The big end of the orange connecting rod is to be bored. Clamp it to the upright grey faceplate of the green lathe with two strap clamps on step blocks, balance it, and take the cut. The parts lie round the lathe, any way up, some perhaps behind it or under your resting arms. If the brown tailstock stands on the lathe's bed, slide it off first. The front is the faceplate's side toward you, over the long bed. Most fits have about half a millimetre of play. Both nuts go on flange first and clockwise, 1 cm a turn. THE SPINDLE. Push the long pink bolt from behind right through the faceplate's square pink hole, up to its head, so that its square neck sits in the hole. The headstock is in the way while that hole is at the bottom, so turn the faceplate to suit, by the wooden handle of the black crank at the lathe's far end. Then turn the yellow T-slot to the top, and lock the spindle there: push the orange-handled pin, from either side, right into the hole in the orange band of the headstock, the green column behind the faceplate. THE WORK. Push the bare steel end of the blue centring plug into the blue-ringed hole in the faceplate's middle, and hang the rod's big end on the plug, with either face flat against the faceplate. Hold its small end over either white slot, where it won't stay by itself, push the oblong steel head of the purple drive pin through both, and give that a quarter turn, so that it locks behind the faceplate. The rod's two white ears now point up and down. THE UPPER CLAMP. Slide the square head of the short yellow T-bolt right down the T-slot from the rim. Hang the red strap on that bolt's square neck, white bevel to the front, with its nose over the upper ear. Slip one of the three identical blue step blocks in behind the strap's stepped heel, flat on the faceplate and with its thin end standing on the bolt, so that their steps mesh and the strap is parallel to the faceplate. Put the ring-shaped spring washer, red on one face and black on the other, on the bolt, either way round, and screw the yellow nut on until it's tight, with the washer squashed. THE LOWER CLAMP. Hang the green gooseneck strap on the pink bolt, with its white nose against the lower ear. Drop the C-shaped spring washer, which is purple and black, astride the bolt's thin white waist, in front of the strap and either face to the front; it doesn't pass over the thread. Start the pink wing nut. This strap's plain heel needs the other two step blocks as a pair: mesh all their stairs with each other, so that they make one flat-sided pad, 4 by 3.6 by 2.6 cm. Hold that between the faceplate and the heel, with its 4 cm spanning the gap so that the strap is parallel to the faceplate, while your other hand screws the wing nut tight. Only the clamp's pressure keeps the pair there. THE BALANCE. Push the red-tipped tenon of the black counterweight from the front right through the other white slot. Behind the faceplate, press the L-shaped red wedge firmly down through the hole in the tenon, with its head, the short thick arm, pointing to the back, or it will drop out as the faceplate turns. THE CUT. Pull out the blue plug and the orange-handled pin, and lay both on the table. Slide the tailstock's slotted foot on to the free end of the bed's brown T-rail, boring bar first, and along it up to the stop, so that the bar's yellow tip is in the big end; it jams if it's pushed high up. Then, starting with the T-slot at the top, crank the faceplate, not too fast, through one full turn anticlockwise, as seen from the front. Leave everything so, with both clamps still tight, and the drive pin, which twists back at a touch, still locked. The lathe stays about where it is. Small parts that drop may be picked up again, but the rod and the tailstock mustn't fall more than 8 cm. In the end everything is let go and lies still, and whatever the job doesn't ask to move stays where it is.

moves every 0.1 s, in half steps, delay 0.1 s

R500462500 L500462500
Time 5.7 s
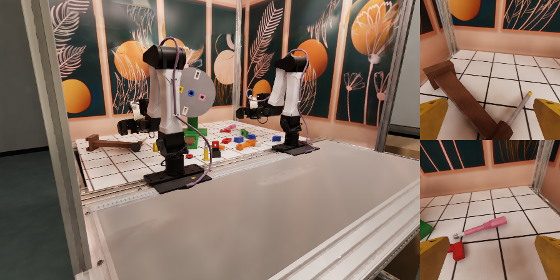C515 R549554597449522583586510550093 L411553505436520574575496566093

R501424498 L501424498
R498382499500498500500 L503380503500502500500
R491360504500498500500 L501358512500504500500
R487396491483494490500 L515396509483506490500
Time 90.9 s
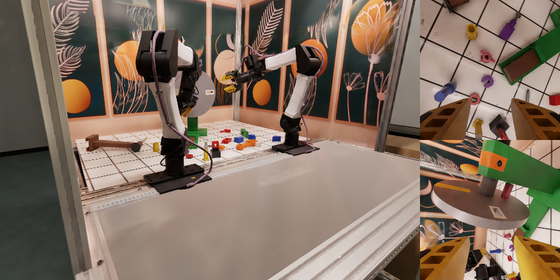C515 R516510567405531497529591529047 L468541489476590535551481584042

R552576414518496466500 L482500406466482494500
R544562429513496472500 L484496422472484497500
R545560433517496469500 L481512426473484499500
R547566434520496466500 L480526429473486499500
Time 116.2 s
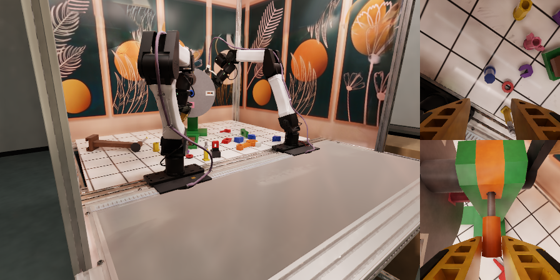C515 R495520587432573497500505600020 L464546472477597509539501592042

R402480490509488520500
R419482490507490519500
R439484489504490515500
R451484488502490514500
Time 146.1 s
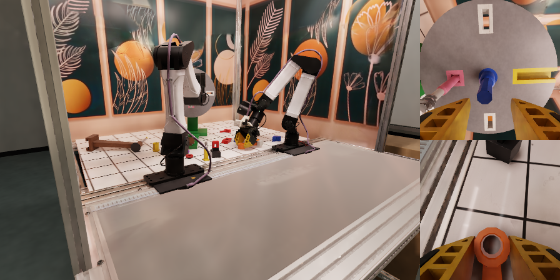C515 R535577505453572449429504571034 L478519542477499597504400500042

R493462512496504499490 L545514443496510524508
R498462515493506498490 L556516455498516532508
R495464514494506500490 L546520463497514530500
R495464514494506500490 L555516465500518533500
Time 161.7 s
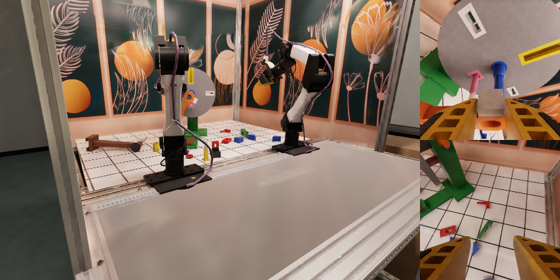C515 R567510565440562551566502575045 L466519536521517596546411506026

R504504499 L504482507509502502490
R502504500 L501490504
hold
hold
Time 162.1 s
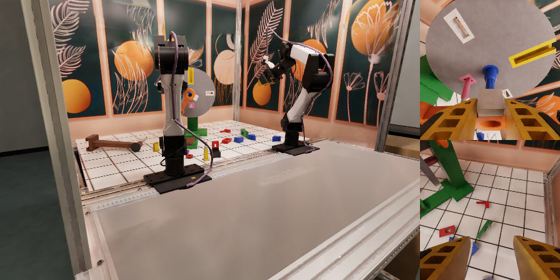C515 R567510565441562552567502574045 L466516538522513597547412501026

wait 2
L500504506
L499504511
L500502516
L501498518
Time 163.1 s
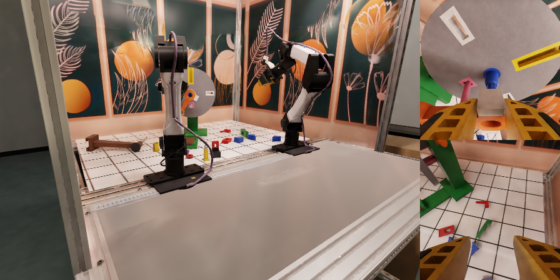C515 R567510565441562552567502574045 L466517542523514596547412502026

L501496518
L501496518
L499498519
L497498519
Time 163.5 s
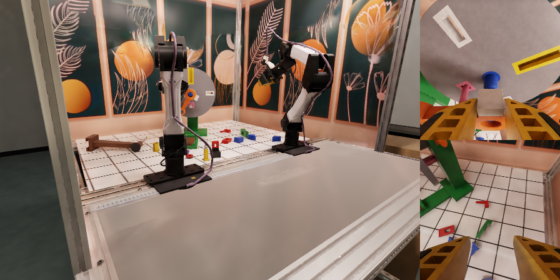C515 R567510565441562552567502574045 L467517545524514596547412501026

L497498519
L497498519
L497498519
L498498517
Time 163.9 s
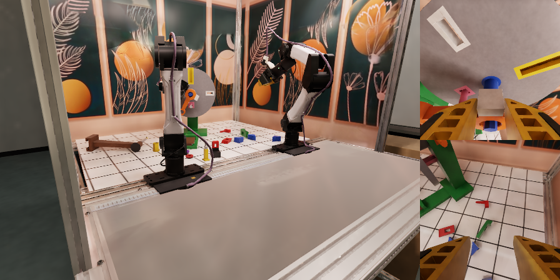C515 R567510565441562552567502574045 L467517548524514596547412501026

L497498519
L497498519
L496500516
L497500513
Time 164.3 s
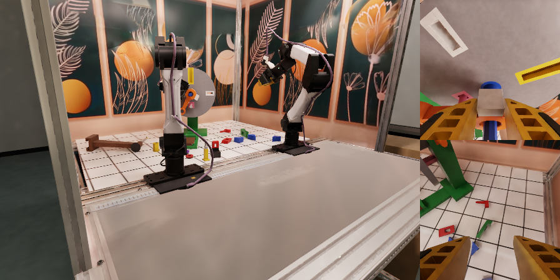C515 R567510565441562552567502574045 L467517550524513596547412501026

L497500513
L496498517
L495496520
L495498520502496501490
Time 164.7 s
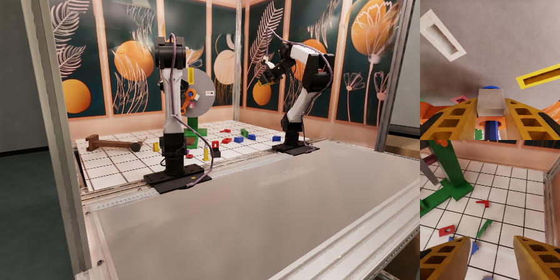C515 R567510565441562551567502574045 L467516553524513596547412501026

L497500519
L496498516
L494496516502494500490
L492496518
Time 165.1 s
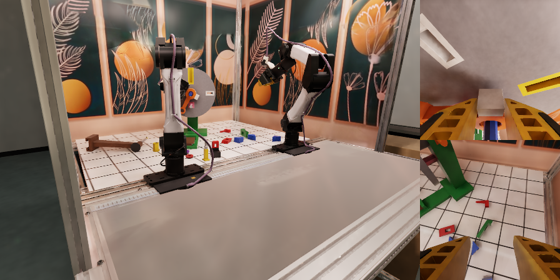C515 R567510565441562551567502574045 L466516555523513596547412500026

L493498520
L493496520
L492496517
L492496510
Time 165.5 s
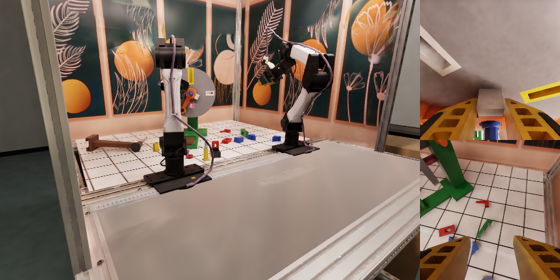C515 R567510565441562551567502574045 L466516558523513597547412501026

L492496510502494501490
L492496510503494503490
L492496510503494503490
L492496510503494503490
L492496510503494503490
L492496510503494503490
L492496510503494503490
L491500506503496495490
L491502504501498487490
L492506502501500481490
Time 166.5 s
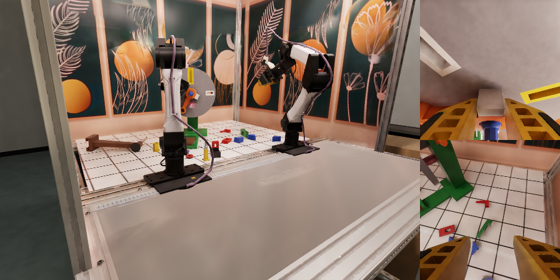C515 R567510565441562551567502574045 L466517558523513596545411501026

L493508498500500475490
L494508500501500479490
L496508499502500485490
L494506500503500489490
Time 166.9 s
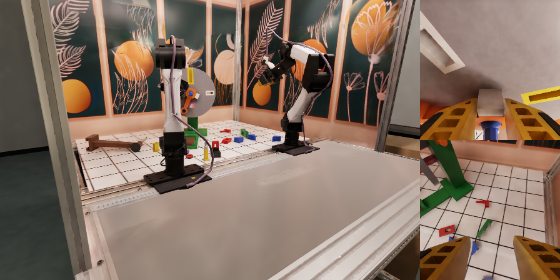C515 R567510565441562551567502574045 L466517558524512596539408502026

L494506500502498493490
L496506499502498493490
L496506499502498493490
L494506500503498495490
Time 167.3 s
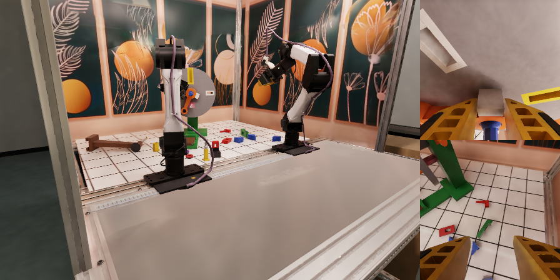C515 R567510565441562551567502574045 L466517558524512596537407502026

L494504500503498495490
L498504499501500498490
L502502500
L502502500500500498527
L502502500500500498527
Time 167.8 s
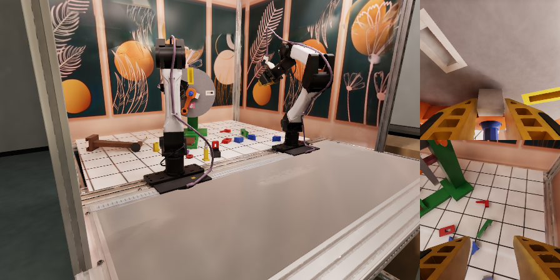C515 R567510565441562551567502574045 L466517558524511596537407502030

L502506500500500500518
L501524498492500500500
L501530498489500499500
L503530497489500499500
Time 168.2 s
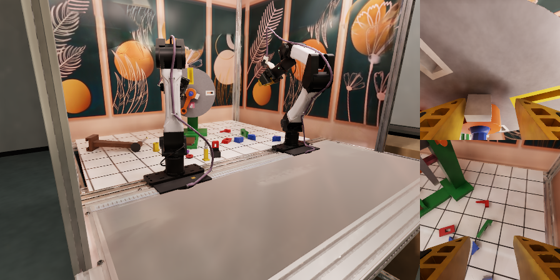C515 R567510565441562551567502574045 L466514558524507597537407498052

L493528471489500499500
L484526444489500499500
L475528418485498506500
L469520403481496515500
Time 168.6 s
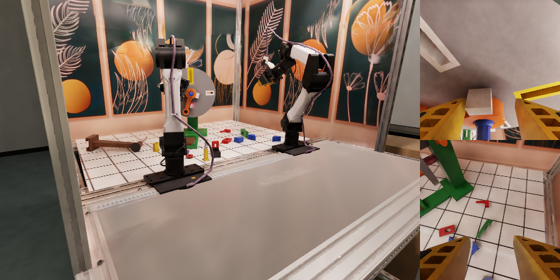C515 R567510565441562551567502574045 L466515555524509597537407499052

L465526410474494527500
L469554419464494536500
L476590430452494539495
L477614436444494541495
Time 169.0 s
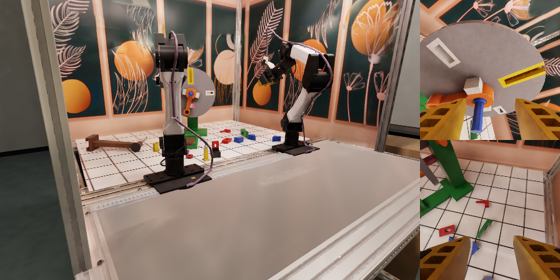C515 R567510565441562551567502574045 L462509544520512597548412501051

L477620434441494544495
L476614430444494547500
L475610428446494549500
L477606427451494550500
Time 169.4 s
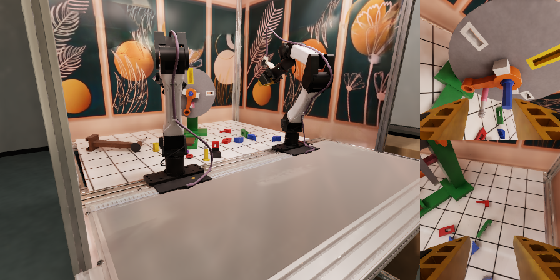C515 R567510565441562551567502574045 L461519538515533593564425517045

L477616427451492550500
L481626424449494550500
L482638422448494548500
L480640423450494548500
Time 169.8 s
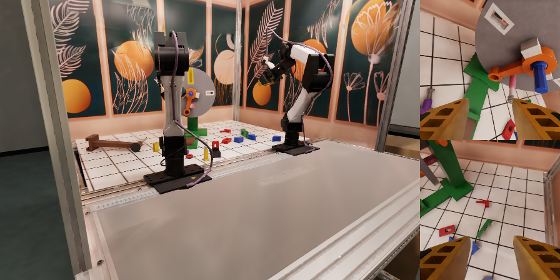C515 R567510565441562551567502574045 L459529532503548588578444528045

L481612433459494540500
L482600437462496537500
L480594437466496538500
L479604433464496538500
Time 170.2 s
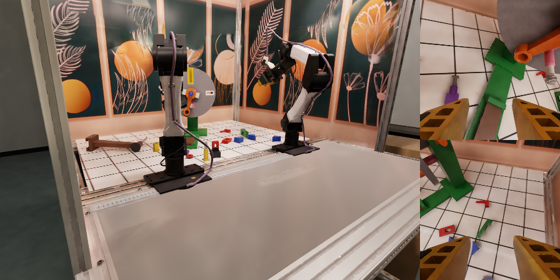C515 R567510565441562551567502574045 L458541526493559580586463535045

L479606433464496538500
L475592444470498537500
L474582453474498534500
L475576459474498529500
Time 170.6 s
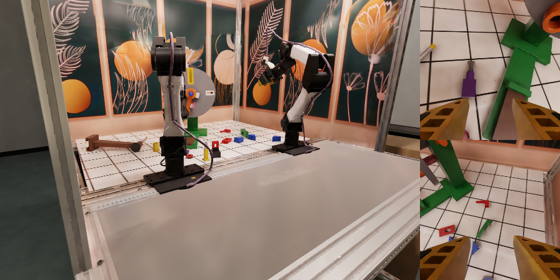C515 R567510565441562551567502574045 L457553520483566573590480539045

L477572467477498524500
L478566472480498520500
L479560474482498517500
L481556476483498515500
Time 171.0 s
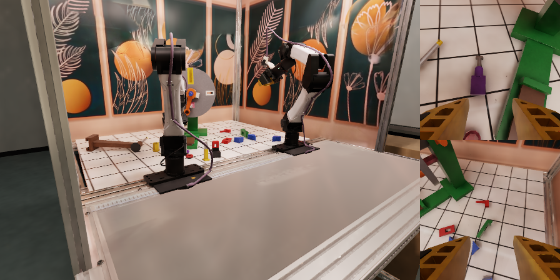C515 R567510565441562551567502574045 L455558519477568570591490539045

L483552473483498513500
L483554473482498511500
L482554471482498511500
L484554471482498509500
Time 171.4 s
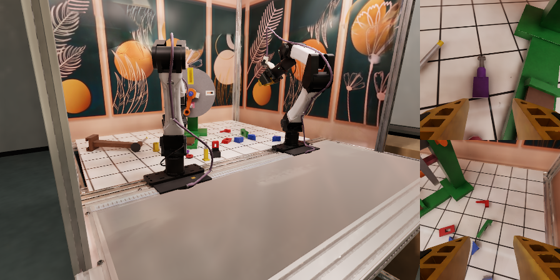C515 R567510565441562551567502574045 L454561520475567569592494539045

L486548469482496509500
L485542467483496506500
L485540467483496506500
L487540466483498506500
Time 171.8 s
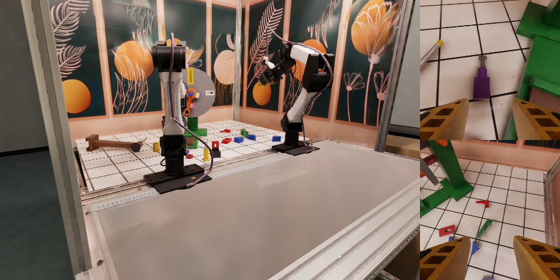C515 R567510565441562551567502574045 L454562520474567569592495540045

L489540466483498506500
L490536469485498504500
L495526479488498503500
L497516486492498502500
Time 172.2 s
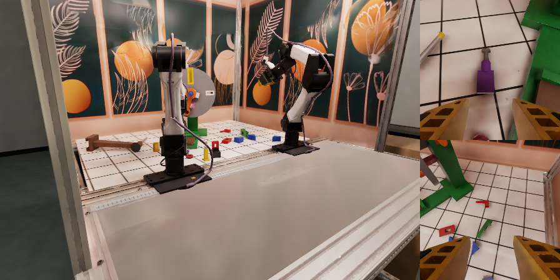C515 R567510565441562551567502574045 L453566518472570566592499540045

L497512488494498501500
L499508490
L500506492
L501504496
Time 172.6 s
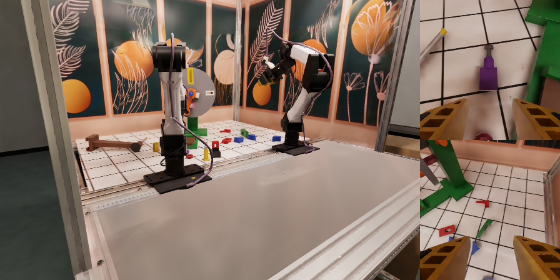C515 R567510565441562551567502574045 L453567517471570565591500541045

hold
hold
hold
hold
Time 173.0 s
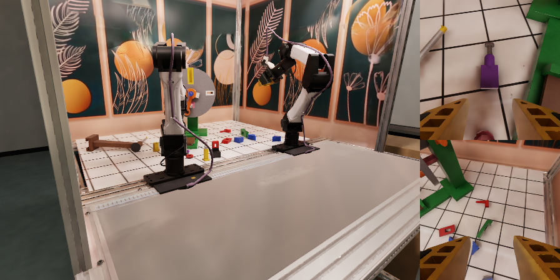C515 R567510565441562551567502574045 L453567516471571564591501541045

L499502504
L496506509
L495510514
L494508518
L492502525506500499500
L489494530510500499500
